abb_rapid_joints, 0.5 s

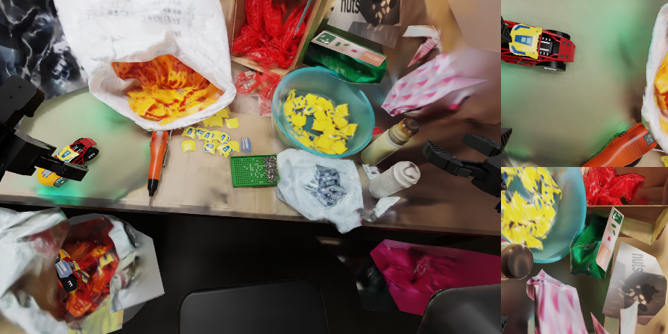R joints 12 -33 -50 -150 -85 82 -20, 422 -344 254, 86 14 -50, 17 -98 2, 108. L joints 2 78 11 -108 25 70 -55, 428 492 116, 29 -12 -95, -54 -84 -6, 79. Camera 146 199 704, 41 -18 -90, -8 -98 16
T_ROB_R: MoveAbsJ [11.7,-33.0,-50.0,-149.5,-84.6,82.0,-20.2], vmax, fine, tool0;
T_ROB_R: g_MoveTo 107.8;
T_ROB_L: MoveAbsJ [2.0,77.7,10.5,-108.4,25.1,69.6,-54.9], vmax, fine, tool0;
T_ROB_L: g_MoveTo 79.1;

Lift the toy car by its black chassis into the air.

T_ROB_R: MoveAbsJ [31.5,-55.6,-59.6,-144.3,-138.3,66.1,-65.7], vmax, fine, tool0;
T_ROB_L: MoveAbsJ [-49.6,68.2,-42.2,-75.9,-13.5,52.3,-88.3], vmax, fine, tool0;
T_ROB_L: g_MoveTo 78.1;
